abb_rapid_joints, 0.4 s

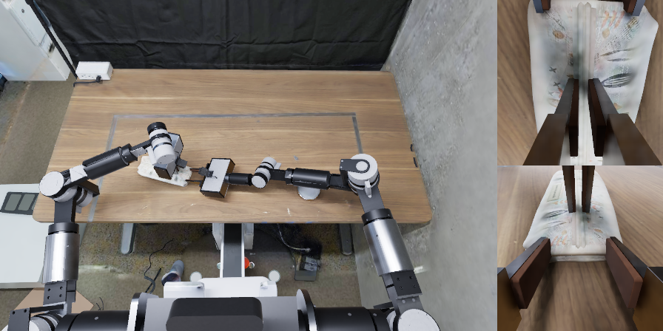R joints -3 96 -22 -66 121 4 -25, 531 152 18, 25 88 -41, 96 -28 0, 41. L joints -4 82 -7 -77 -92 99 35, 548 210 27, 1 0 -100, -97 24 -1, 6. Camera 43 -45 1098, 44 -2 -90, -1 -100 2
T_ROB_R: MoveAbsJ [-3.4,96.2,-21.8,-66.4,120.6,3.7,-25.5], vmax, fine, tool0;
T_ROB_R: g_MoveTo 40.6;
T_ROB_L: MoveAbsJ [-4.2,81.9,-7.3,-77.1,-92.1,98.7,34.7], vmax, fine, tool0;
T_ROB_L: g_MoveTo 6.2;

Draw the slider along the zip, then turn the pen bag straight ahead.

T_ROB_R: g_MoveTo 39.1;
T_ROB_L: MoveAbsJ [-4.5,85.0,-7.0,-75.7,-92.6,98.2,33.1], vmax, fine, tool0;
T_ROB_L: g_MoveTo 3.7;
